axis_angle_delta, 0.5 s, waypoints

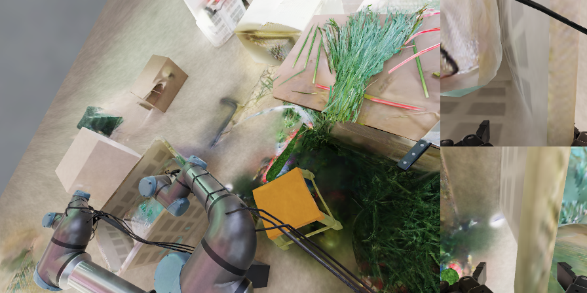R 337 574 317, 36 16 -92, 42 85 31, 87. L 7 1202 321, 8 12 -99, -86 51 -1, 87. Camera 158 -208 1134, 31 61 -73, 24 -79 -56

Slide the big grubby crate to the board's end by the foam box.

right position: 1.2 -0.7 0.5; rotation: 0.36 -0.13 0.92 0.3; gripper: 8.7
left position: 0.9 -0.7 0.2; rotation: -0.76 0.34 0.56 0.1
